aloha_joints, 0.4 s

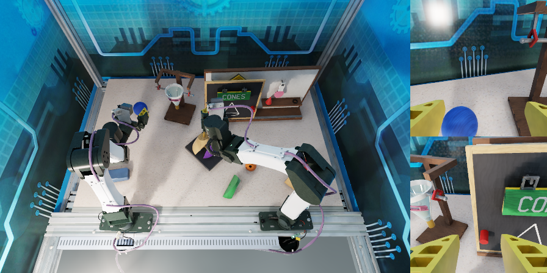R joints 49 94 56 19 42 13, 378 -28 228, 96 12 -25, 12 -99 -2, 37. L joints 11 109 31 79 24 0, 446 298 157, 96 -29 1, -29 -96 -1, 72. Camera -158 -4 961, 50 0 -87, -1 -100 -1
[0.187, 1.906, 0.542, 1.380, 0.427, -0.004, 0.77, 0.858, 1.634, 0.985, 0.332, 0.730, 0.230, 0.40]

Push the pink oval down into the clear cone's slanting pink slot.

[0.187, 1.906, 0.542, 1.380, 0.427, -0.004, 0.77, 0.764, 1.448, 0.740, 0.543, 0.646, 0.169, 0.40]
